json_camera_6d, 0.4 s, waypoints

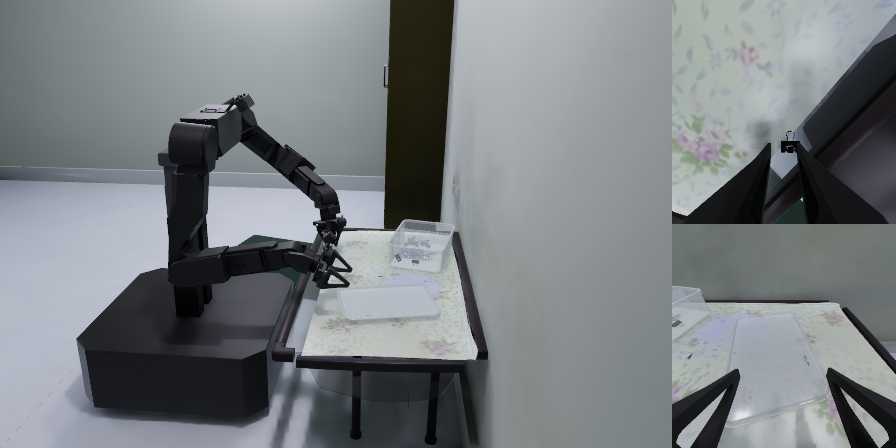R 31 150 1700, 92 38 3, -10 33 -94, 99. L -15 73 2131, 12 98 18, -85 19 -49, 29. Camera 828, 0 -94 -34
{"right": {"position": [0.031, 0.150, 1.700], "rotation": [0.369, -0.862, -0.347, -0.104, 0.333, -0.937], "gripper": 0.099}, "left": {"position": [-0.015, 0.073, 2.131], "rotation": [0.510, 0.092, -0.855, -0.852, 0.190, -0.488], "gripper": 0.029}}

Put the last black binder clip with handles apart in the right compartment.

{"right": {"position": [0.030, 0.153, 1.700], "rotation": [0.369, -0.862, -0.347, -0.104, 0.333, -0.937], "gripper": 0.099}, "left": {"position": [-0.020, 0.079, 2.128], "rotation": [0.502, 0.095, -0.860, -0.859, 0.174, -0.482], "gripper": 0.017}}
